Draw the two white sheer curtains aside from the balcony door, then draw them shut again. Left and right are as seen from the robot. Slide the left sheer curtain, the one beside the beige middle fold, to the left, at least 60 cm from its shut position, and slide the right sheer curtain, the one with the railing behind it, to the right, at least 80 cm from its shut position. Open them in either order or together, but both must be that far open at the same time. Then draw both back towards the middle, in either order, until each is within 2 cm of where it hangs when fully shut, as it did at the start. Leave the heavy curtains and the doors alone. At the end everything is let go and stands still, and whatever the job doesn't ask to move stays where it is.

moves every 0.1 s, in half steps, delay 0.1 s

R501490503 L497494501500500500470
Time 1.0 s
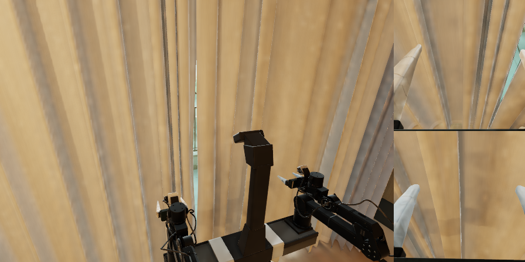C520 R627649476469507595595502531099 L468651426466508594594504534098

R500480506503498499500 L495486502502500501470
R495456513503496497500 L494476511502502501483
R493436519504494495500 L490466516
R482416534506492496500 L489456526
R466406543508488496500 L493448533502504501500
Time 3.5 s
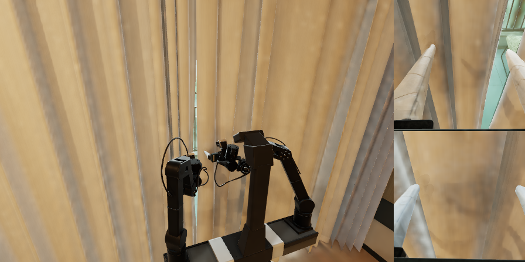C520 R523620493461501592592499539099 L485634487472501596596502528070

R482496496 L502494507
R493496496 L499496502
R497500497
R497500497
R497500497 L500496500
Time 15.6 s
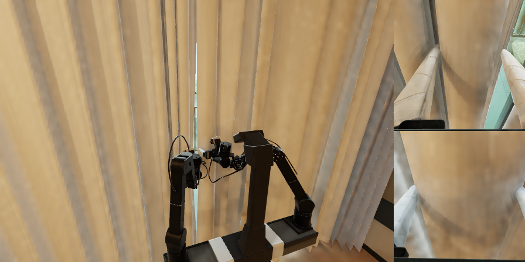C520 R516619501461500592592499539096 L483633499466500594594500534060

R496500511 L521500505500510500500
R496500511 L520500505500510500500
R496500511 L520500505500510500500
R496500511 L520500505500510500500
R496500511 L520500505500510500500
R496500511 L520500505500510500500
R496500511 L518500504500510500500
R499500510500498500514 L516500501500510500518
R501500509 L515500499500510500518
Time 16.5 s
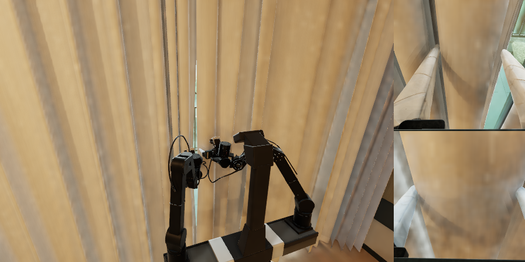C520 R516619501462501592592499538096 L484633499467500594594500533063

R508498488 L516500478500506500510
R516500465 L513500456
R523498438 L522502431
R524496419 L515498425
R519498433 L511498438
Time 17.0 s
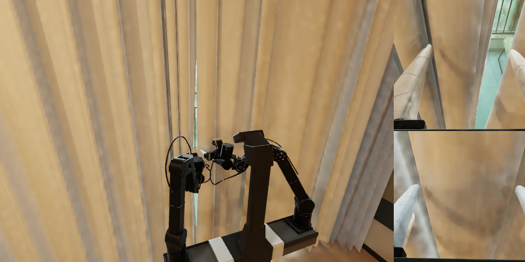C520 R519619495461500592592500539098 L489633490472500596596500528077

R514500452 L507498456
R510500476 L499500478
R506498489 L494500492
R504498495 L491498497
R506498496 L490498499
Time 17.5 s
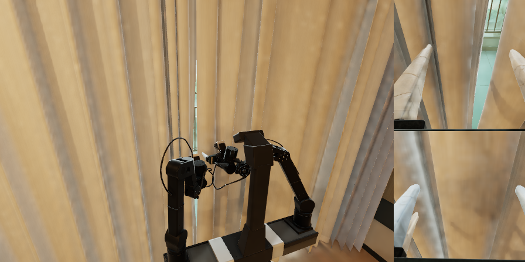C520 R520619487460500592592500540098 L492633483473500596596500527077

R506498496 L490498499
R504498495 L490498499
R501498496 L492498497
L494500498
L496500501
hold
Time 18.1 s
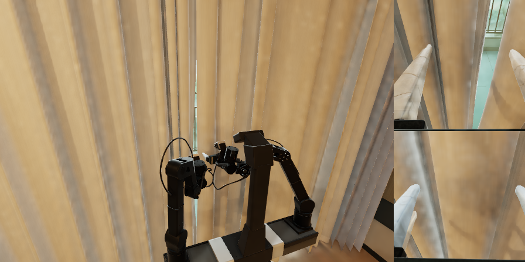C520 R521619487461500592592500539098 L491633483472500596596500528077

hold
hold
hold
hold
hold
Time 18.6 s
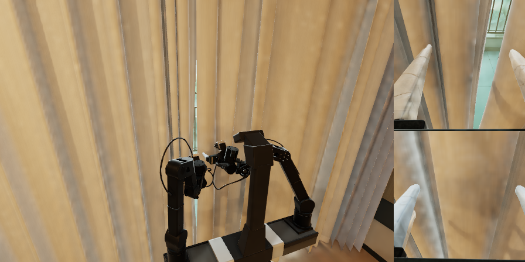C520 R521619487461500592592500539098 L491633483472500596596500528077

hold
hold
hold
hold
hold
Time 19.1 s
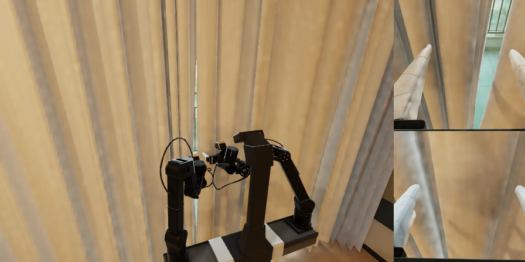C520 R521619487461500592592500539098 L491633483472500596596500528077

hold
hold
hold
hold
hold
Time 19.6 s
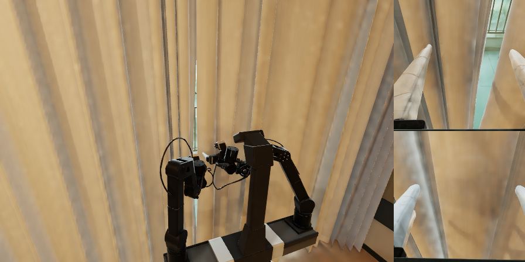C520 R521619487461500592592500539098 L491633483472500596596500528077

done
